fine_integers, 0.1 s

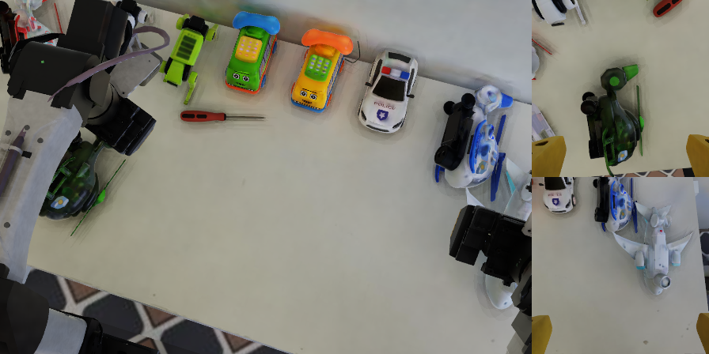R 272 -274 325, 48 0 -88, -2 -100 -2, 94. L 322 266 211, 22 13 -97, -31 -93 -19, 77. Camera 42 -46 1061, 28 9 -95, 29 -96 0
27247,-27436,32465,-30335,421,-7809,9400,32188,26629,21056,-29196,4980,-2891,7672

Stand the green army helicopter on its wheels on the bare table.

27247,-27436,32466,-30334,421,-7810,9400,33434,27002,17126,-27803,7124,-801,7170
